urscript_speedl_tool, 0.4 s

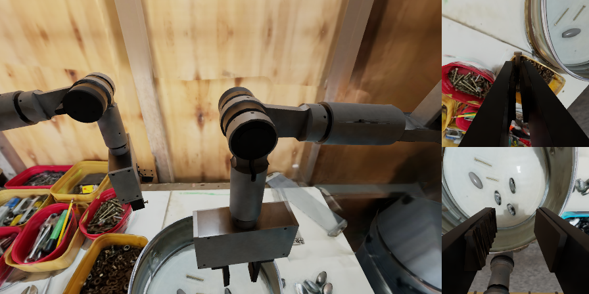R 30 409 187, 0 100 1, 99 0 13, 41. L -214 415 358, 0 100 0, 39 0 -92, 5. Base. Camera 637, 0 57 82, 100 1 0

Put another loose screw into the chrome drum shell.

speedl(in_tool([-0.009, 0.205, -0.130, -0.01, -0.01, 0.01]), a=5) # right
rq_move(111) # right
speedl(in_tool([0.129, 0.158, -0.128, -0.01, 0.01, -0.35]), a=5) # left
rq_move(255) # left
set_base([0.000, 0.000, 0.000])
